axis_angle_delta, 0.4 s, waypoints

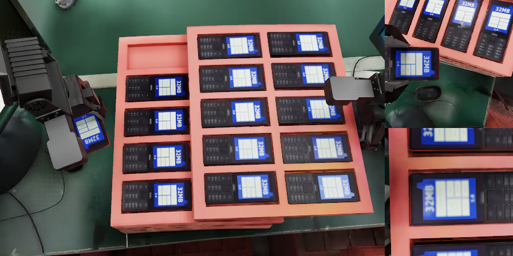R 424 -327 139, 1 17 -99, 100 -4 0, 107. L 440 211 226, 7 -10 -99, -27 96 -12, 55. Camera 159 27 914, 34 -2 -94, -7 -100 0

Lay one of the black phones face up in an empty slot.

right position: 0.0 0.0 0.0
left position: 6.6 -4.8 -0.2; rotation: -0.07 0.18 0.98 29.4; gripper: 4.4
